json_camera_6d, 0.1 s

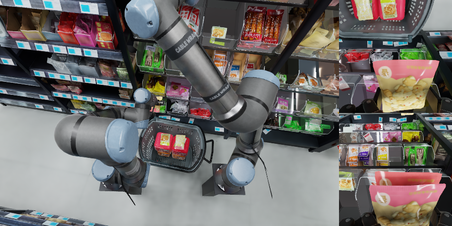R -28 -387 718, 10 -6 99, -99 -14 9, 73. L -89 -62 1180, 13 6 99, -98 -14 14, 72. Camera 1775, -1 -47 -88
{"right": {"position": [-0.028, -0.387, 0.718], "rotation": [-0.133, 0.988, 0.076, -0.986, -0.139, 0.090], "gripper": 0.073}, "left": {"position": [-0.089, -0.062, 1.180], "rotation": [-0.146, 0.988, -0.042, -0.981, -0.139, 0.138], "gripper": 0.072}}

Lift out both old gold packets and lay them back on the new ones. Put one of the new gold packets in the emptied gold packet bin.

{"right": {"position": [0.022, -0.365, 0.656], "rotation": [-0.134, 0.988, 0.076, -0.986, -0.140, 0.089], "gripper": 0.072}, "left": {"position": [-0.105, -0.117, 1.122], "rotation": [-0.142, 0.990, 0.006, -0.985, -0.141, 0.101], "gripper": 0.071}}
